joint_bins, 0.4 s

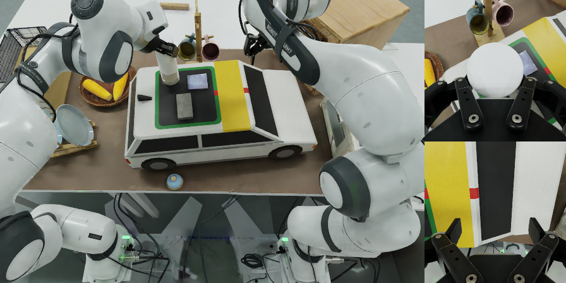R joints -14 -5 30 -91 3 86 11, 486 -199 374, 0 0 -100, 11 -99 0, 87. L joints -14 -25 -13 -119 -7 129 1, 502 121 406, 53 -21 -82, -40 -92 -1, 62. Camera -130 -46 979, 48 2 -88, 1 -100 -2

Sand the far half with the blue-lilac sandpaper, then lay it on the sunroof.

128 126 128 127 130 128 127 255 128 128 128 128 128 128 128 63
